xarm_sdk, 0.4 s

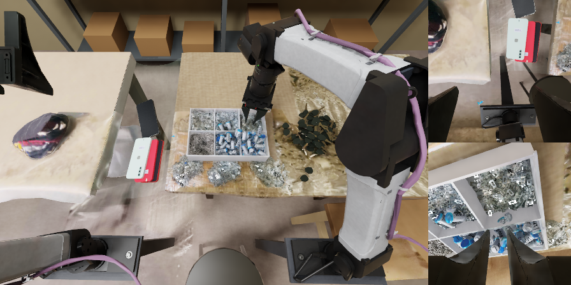R 367 -106 81, 4 0 -100, -31 -95 -2, 19. L 279 339 317, 47 -1 -88, -2 -100 0, 87. Camera 50 -3 571, 43 1 -90, 1 -100 -1
right.set_servo_cartesian([367.3, -106.3, 80.8, -179.1, -1.9, -18.2])
right.set_gripper_position(189)
left.set_servo_cartesian([278.9, 339.4, 317.2, 179.7, -28.3, -1.1])
left.set_gripper_position(850)

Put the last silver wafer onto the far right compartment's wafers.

right.set_servo_cartesian([322.4, -58.2, 105.2, -177.7, -4.0, -18.7])
right.set_gripper_position(184)
left.set_servo_cartesian([278.9, 339.4, 317.4, 179.7, -28.3, -1.1])
